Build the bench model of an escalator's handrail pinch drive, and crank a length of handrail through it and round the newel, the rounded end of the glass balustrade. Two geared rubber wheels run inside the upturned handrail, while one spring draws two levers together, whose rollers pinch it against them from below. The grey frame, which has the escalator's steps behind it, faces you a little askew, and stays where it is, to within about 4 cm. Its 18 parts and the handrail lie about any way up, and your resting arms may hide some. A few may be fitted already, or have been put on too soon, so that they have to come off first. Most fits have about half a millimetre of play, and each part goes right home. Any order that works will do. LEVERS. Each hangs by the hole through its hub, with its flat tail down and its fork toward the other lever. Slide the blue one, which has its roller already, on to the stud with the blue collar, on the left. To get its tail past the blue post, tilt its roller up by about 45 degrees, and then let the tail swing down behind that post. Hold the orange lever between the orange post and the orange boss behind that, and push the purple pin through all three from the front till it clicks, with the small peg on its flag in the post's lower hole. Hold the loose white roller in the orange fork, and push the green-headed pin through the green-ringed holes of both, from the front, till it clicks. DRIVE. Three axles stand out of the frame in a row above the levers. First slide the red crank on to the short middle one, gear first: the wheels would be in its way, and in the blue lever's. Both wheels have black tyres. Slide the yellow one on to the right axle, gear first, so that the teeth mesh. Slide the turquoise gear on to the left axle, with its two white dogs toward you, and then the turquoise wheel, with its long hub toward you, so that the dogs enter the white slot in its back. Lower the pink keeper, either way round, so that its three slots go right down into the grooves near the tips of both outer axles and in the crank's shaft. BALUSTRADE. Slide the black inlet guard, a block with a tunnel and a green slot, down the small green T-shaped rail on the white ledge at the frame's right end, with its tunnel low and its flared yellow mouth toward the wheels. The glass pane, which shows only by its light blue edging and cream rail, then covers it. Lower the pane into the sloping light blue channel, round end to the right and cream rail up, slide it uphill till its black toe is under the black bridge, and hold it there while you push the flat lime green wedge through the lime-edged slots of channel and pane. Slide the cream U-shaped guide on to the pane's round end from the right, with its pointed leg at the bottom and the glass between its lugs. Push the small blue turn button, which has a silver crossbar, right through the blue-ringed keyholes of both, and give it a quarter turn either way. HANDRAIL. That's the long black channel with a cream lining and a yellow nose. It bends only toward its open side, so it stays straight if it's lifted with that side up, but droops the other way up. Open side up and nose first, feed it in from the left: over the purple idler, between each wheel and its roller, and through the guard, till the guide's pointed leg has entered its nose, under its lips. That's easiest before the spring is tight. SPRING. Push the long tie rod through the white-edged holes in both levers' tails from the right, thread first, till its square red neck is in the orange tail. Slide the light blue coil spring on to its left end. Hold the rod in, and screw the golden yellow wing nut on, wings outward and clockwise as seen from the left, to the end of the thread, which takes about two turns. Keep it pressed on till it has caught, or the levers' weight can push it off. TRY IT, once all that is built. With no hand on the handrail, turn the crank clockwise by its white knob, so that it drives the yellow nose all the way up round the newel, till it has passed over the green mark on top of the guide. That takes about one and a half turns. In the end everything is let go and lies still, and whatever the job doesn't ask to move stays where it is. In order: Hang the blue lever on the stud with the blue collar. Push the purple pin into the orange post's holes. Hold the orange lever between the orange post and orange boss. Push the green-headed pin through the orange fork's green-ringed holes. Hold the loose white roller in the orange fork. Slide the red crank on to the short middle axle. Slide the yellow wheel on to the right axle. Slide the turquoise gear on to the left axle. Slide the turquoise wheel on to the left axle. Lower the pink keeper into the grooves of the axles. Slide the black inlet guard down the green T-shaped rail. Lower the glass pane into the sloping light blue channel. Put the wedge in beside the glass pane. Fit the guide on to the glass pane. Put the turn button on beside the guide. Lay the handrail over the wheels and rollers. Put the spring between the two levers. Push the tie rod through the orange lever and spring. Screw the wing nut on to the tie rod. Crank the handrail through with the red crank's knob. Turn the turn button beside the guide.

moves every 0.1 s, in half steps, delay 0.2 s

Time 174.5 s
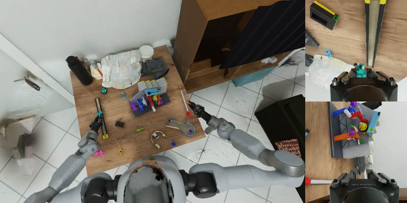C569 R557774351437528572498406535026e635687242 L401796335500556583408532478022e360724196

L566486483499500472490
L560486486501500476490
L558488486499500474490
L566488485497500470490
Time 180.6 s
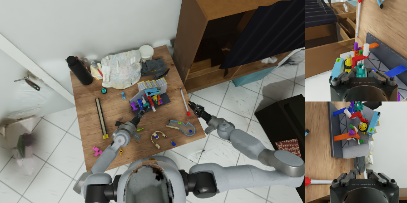C569 R557774351437528572498406535026e635687242 L486777345547540578459589479022e396774218

L482500538
L482500538
L484500537
L489500523
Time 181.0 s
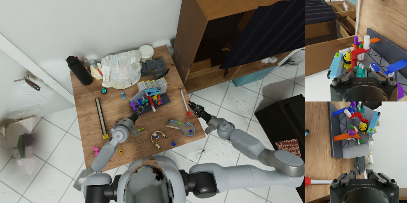C569 R557774351437528572498406535026e635687242 L483777351547540578459589479022e396774222

L492500519
L492500519502502500490
L490500519
L492500515
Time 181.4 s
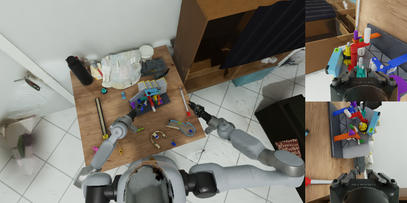C569 R557774351437528572498406535026e635687242 L480777357547540578459589480022e395774226

L495500512
L497500510
L497500508
L497500508
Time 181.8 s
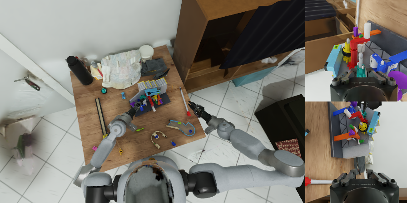C569 R557774351437528572498406535026e635687242 L479777359548540578459589480022e395774227

L497500508
L495500508
L495500508
L497500506
